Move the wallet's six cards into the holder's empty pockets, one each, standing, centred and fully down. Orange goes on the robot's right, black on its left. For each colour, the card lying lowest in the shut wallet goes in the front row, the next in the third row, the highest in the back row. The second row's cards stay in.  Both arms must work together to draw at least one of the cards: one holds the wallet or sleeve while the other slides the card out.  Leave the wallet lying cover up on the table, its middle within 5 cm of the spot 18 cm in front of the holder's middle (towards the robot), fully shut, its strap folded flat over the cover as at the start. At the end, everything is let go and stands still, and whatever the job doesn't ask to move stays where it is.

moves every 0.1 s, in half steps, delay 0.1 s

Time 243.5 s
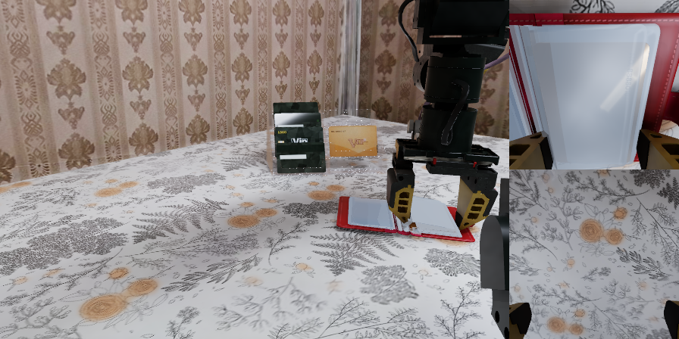C518 R588521430483598508545501589092 L552559369497600499597502476057

L510486501500510497500
L509490503500508497500
L509494503500508497500
L509498503500508497500
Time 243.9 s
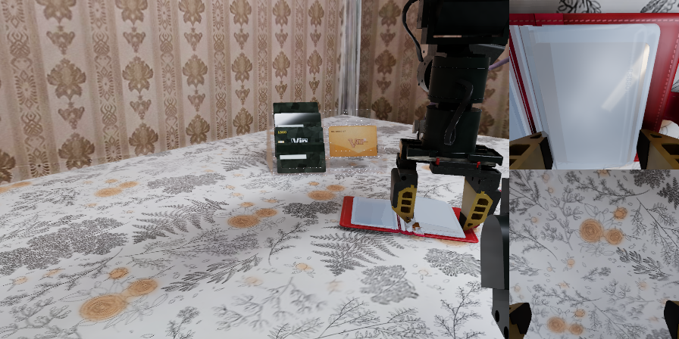C518 R588521430483598508545501589092 L553559369497600499597502474057

L509500503500508497500
L509500503500508497500
L509500503500506497500
L509500503500506497500
L509500503500506497500
L509500503500506497500
L509500503500506497500
L509500503
L507500501
L506500503
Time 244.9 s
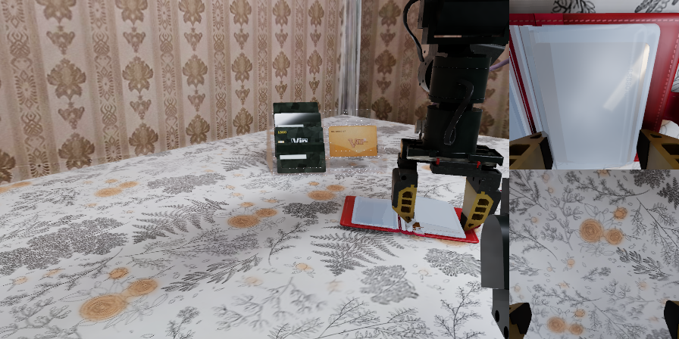C518 R588521430483598508545501589092 L553559369497600499596502472057

L506500503
L503500503
L503500503
L503500503
L503500503
L503500503
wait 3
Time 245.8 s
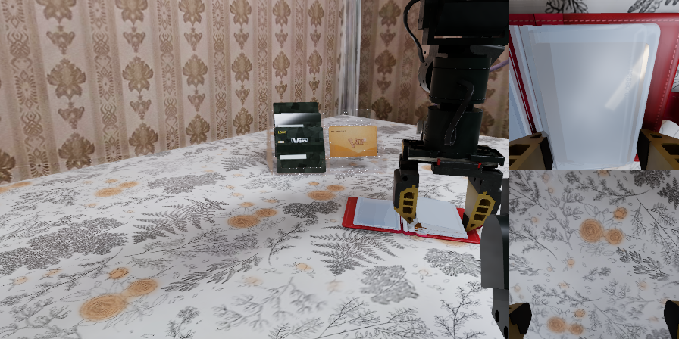C518 R588521430483598508545501589092 L554559368498600498596501471057

L500494503497500486490
L497490503490500472490
L494484503487500461494
L490480499484498455494
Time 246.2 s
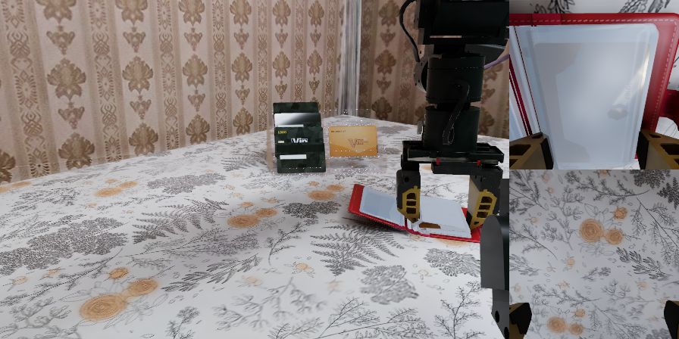C518 R588521430483598508545501589092 L555559369503600497595496470056

L490480493483500454494
L494478486480502451504
L497478483480504448500
L496476480480504448500
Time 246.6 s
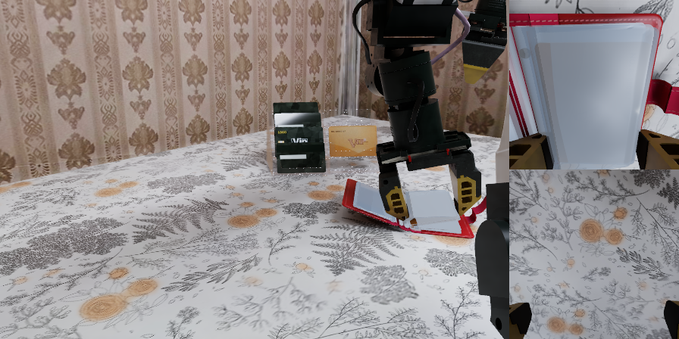C518 R588521430483598508545501589092 L553557371525596492593473473056

L496474480480504448500
L496472480480504448500
L495472482480504446500
L495472479480502446500
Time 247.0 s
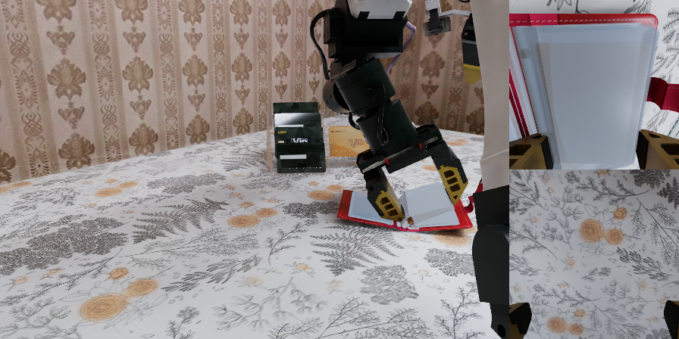C518 R588521430483598508545501589092 L552556372550585483582447476056

L499472477483502460514
L506474476488502475506
L509478476491502486513
L506482476491500492507
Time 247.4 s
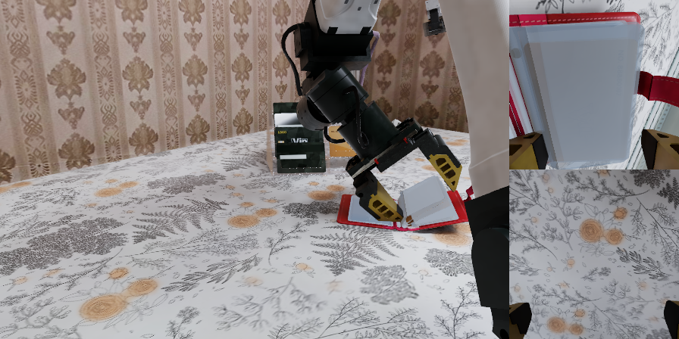C518 R588521430483598508545501589092 L552553372564574480571433478066

L503484476490498493506
L499488477490498496500
L495468470496500510500
L492448462501500525500
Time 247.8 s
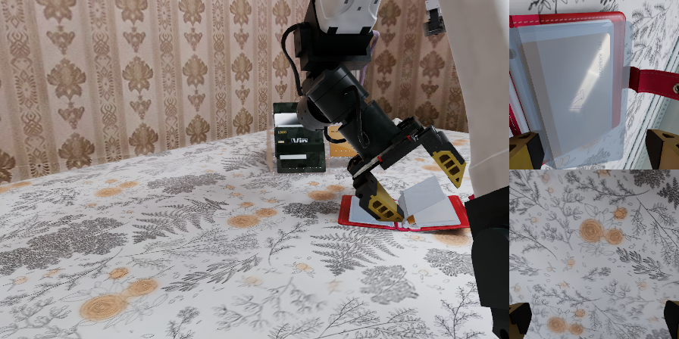C518 R588521430483598508545501589092 L552553372565573480570432478071

L490432455509502541500
L487422452515504552500
L490440455523508557483
L490468455525510561483
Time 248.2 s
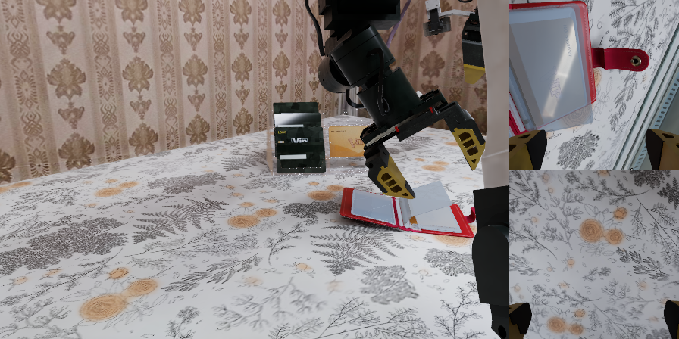C518 R588521430483598508545501589092 L553545369555582482577443471071

L494496454529516563472
L494506462536518567481
R485520464486496506484 L495508470544522568472
R468540429471494511484 L494506480551522569481
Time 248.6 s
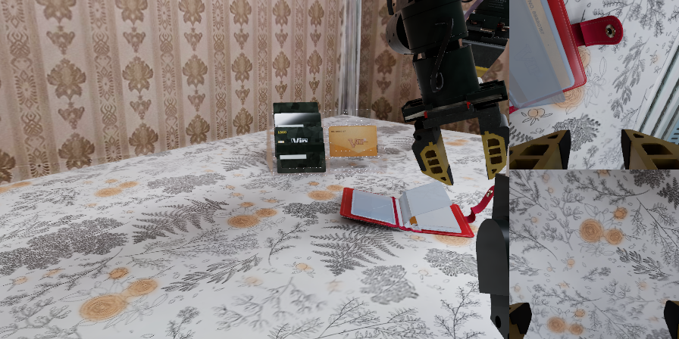C518 R588521430483598507545501589088 L558542361526596490583473451033

R457560397458492516472 L491506492556524566472
R449570379447490519480 L487508502559524566481
R443568376444492522470 L481510515559524560494
R436562378443494526480 L478510526560526556500
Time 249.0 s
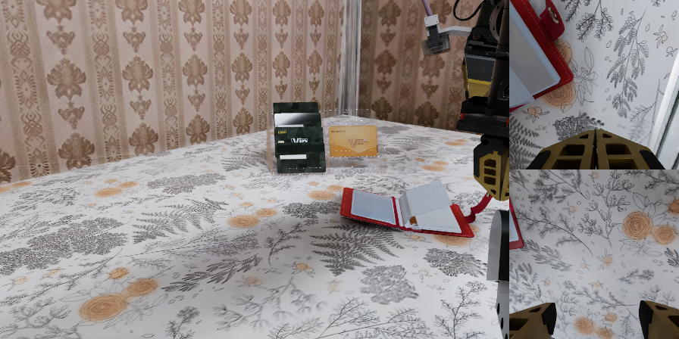C518 R585528419480598493541515590058 L563544355501600506574503433000

R433560375443494526471 L476510538561528549500
R432556374442494528481 L478508545561534546500
R430554375440492529471 L481504550562538544500
R432552377439492528480 L486502553562542544500
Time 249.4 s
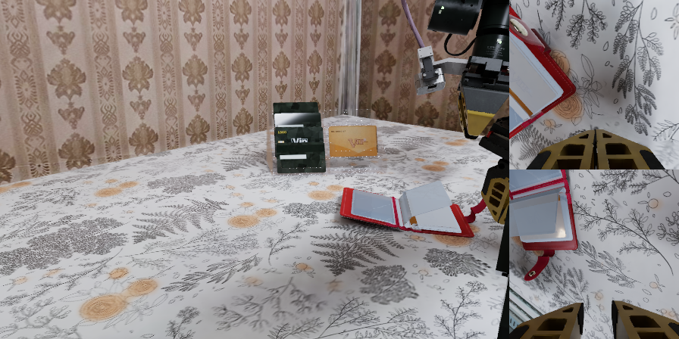C518 R577538401473591468534540585020 L564551354482595527555533423000

R447530413454496523494 L486488550551528531500
R463506446470500518500 L486474544540514518500
R475488474482502516500 L485468540532502510500
R487490482486500512500 L480472528523496508500
